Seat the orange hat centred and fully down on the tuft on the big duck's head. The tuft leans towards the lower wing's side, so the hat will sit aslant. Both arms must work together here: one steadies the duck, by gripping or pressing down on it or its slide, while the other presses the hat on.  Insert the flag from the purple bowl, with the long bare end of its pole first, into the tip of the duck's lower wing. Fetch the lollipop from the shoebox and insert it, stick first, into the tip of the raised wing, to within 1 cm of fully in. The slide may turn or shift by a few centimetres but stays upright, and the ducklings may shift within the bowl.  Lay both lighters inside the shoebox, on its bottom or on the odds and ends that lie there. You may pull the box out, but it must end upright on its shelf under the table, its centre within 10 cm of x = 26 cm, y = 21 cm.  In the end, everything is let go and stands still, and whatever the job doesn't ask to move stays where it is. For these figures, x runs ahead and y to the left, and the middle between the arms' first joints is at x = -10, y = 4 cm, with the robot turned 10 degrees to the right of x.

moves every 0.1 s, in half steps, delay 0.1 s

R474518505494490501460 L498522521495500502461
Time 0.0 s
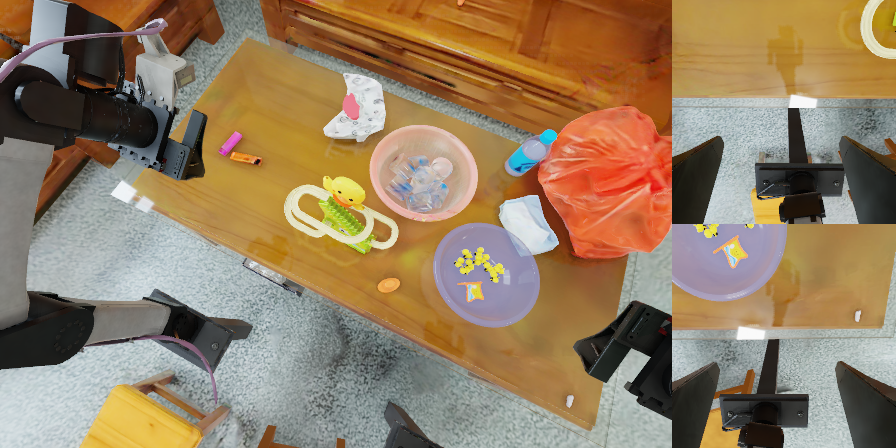C571 R593615242522587544589500455087 L434617320520590540590500456087

R449536509487482499460 L494546542489500505461
R411560515481466497469 L490582572482502508479
R389568516481458491490 L485606594479504512500
R379574512484454489495 L481616600480510509500
R380576511485454487500 L481618600484512507500
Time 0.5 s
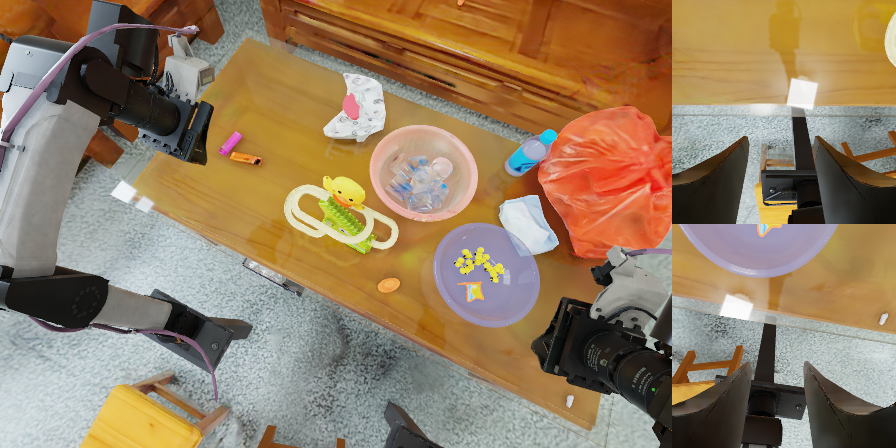C571 R576629246511592536597498478039 L433631332515594530590499456048

R383580508488454488500 L478614599487514506500
R384582510492454486500 L482612598488516503500
R385584507494454487500 L481610600492518501500
R385582507497452488500 L483602610498516501500
R384582505500452489500 L484592612504516500500
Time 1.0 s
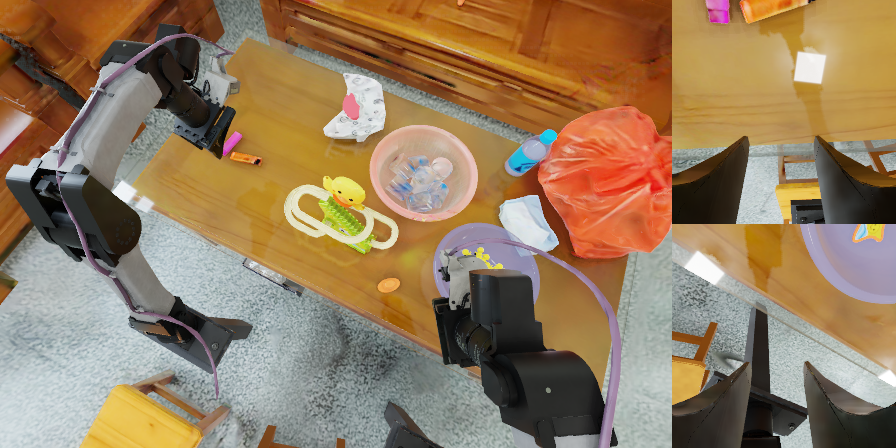C571 R547649249503595531598491518039 L429659351511598515587498451048

R384588505498452490500 L484590612504514500500
R383596503496452491500 L489584603504510500500
R385600502496450491500 L493580597506508499500
R384598501498448490500 L497558578508504499500
R386600500498448490500 L499540562510502498500
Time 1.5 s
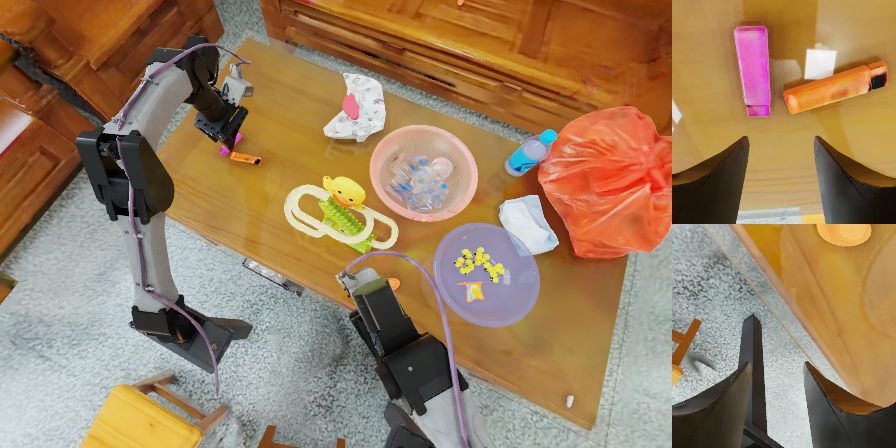C571 R520669251495595530584488553039 L427681370510599512584498445048

R393602501500448489500 L497514543510502498500
R400602502500450489500 L496498530510502498500
R410598505501454488500 L495490524508500499500
R415592511503460488500 L494490522507500497500
R419580525508468488500 L494492522507500497500
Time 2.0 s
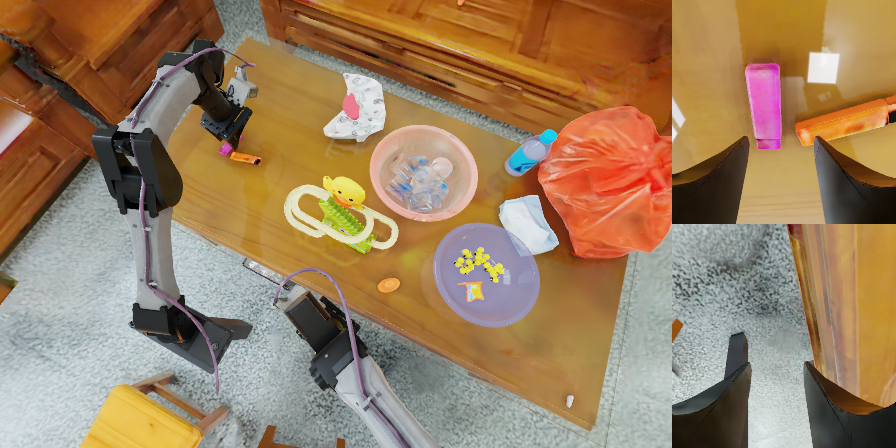C571 R498689251489596527563486576039 L427685373510599513583499444048

R413568541513472490500 L495496518505500498500
R411552557517480490500 L497498512
R414546562519484489500 L500498509
R419542569521492488500 L502500505
R422538571523496488500 L502500504
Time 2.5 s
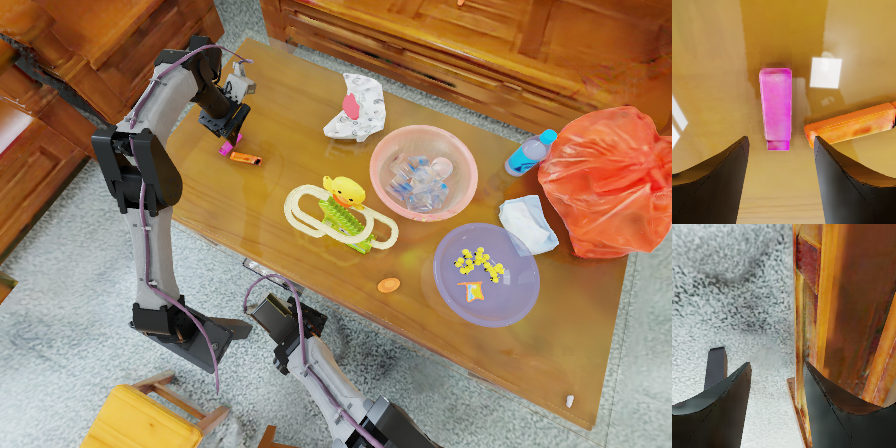C571 R482708256493596528547478586039 L426684376510598515583500444048

R423536573525498487500
R426534570524500485500
R439528560520500487500
R450520550519502489500
R467506534515502494500
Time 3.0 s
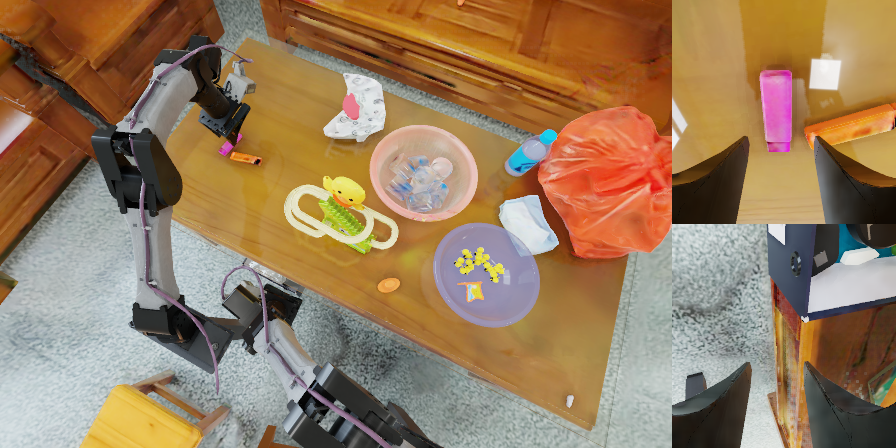C571 R469718267501593537542467584039 L426684376511598516583500444048

R476496524513502499500
R484492514509502500500
R483492512507502501500
R483492512507502501500
R483492512507500501500
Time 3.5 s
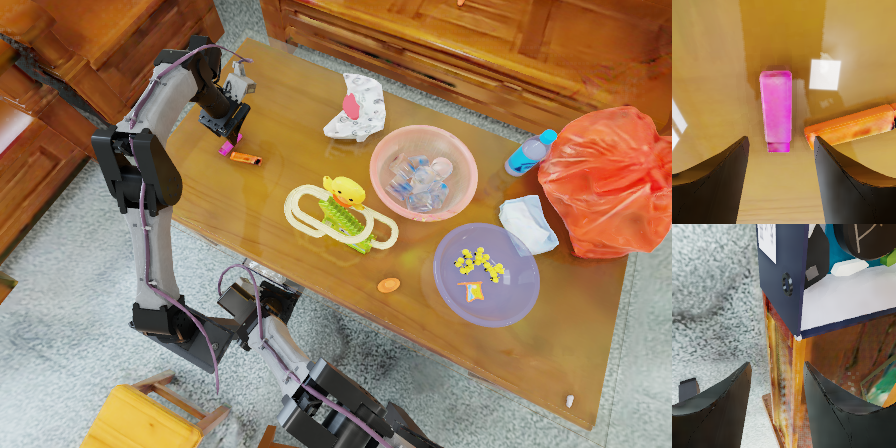C571 R467719270504591540542462583039 L426684376511598516583500444048

R488496507
R495500502
R496502502
hold
hold
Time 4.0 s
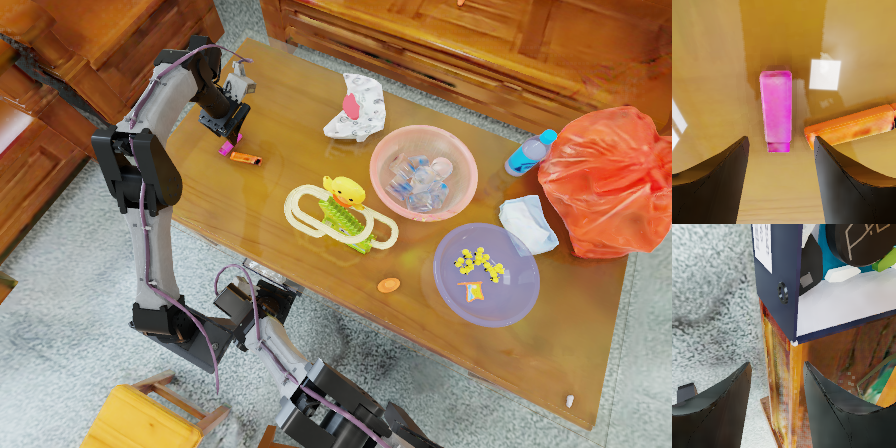C571 R466719271504590542541460582039 L427684376511598516583500444048

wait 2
R491504515509496505500 L499514503
R482510528515492509500 L495530504
R486516532519488509500 L496538500
R498528529521486502500 L495544489494500501500
R508540523519484498500 L496546480492500501500
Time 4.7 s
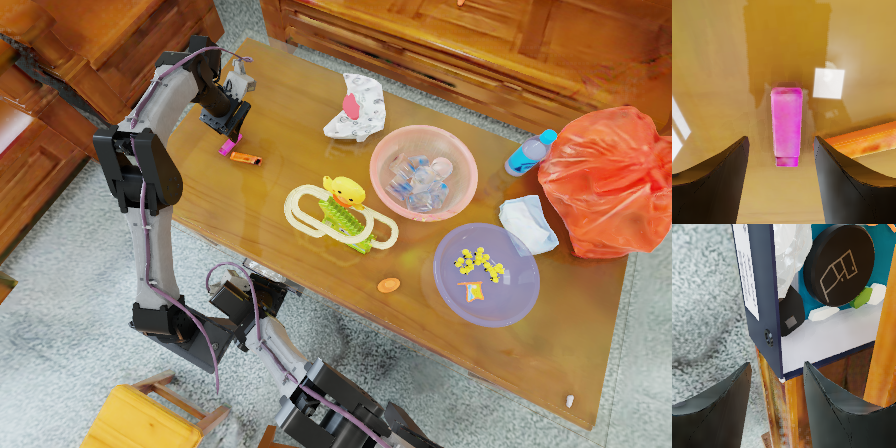C571 R458717278491584554545455577039 L426686379512597520583502445048

R512544521515484495500 L497544479490500502500
R516546512508486494500 L497532477490500502500
R515544509504488494500 L496522482492500501500
R514544502500490496500 L496516482494500501500
R511546500497490497500 L497516484494500501500
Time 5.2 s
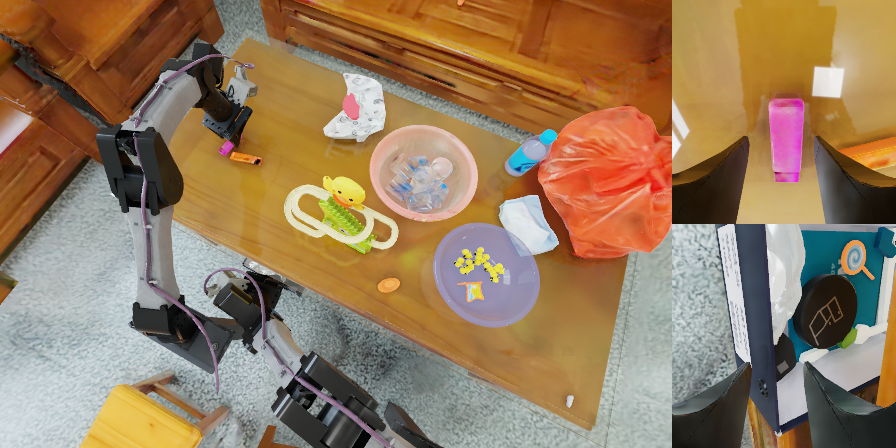C571 R452722284481575564543448574039 L426690379511597519583501445048

R508546499495490498500 L496516482492500501500
R504542498494490501500 L498512481494500501500
R504530500494492501500 L497512484494500501460
R505516502496494500500 L498506490496500502460
R504506505 L497504493496500502471
